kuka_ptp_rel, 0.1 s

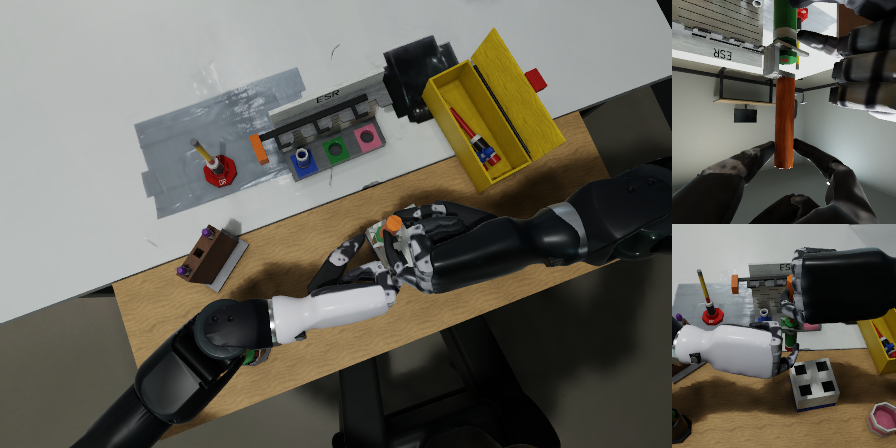R joints -98 -52 83 -25 -61 -4 -10, 394 39 339, 74 54 -40, -60 80 -2, 15, tips 4 102 175, 6 137 191, -8 97 125, -27 96 127, -46 99 126. L joints -66 56 -69 -17 103 -6 38, 384 50 230, 64 -55 -54, -65 -76 0, 39, tips 37 93 158, 40 155 167, 38 104 105, 57 107 99, 74 111 95. Camera 339 122 841, 15 -5 -99, -30 -95 0

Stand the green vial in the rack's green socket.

R: GRIP(0.0)
L: PTP_REL {A1 -0.17, A2 -0.38, A3 -0.05, A4 0.54, A5 0.02, A6 -0.02, A7 0.12}
L: GRIP(46.1)
